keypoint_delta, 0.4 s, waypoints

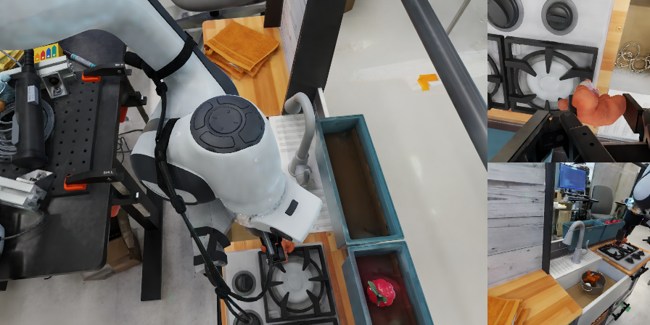R 49 582 137, 19 98 -10, -21 13 97, 50. Camera 701, -1 89 45, 100 1 0

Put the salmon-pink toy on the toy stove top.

R509498445491506541511495465
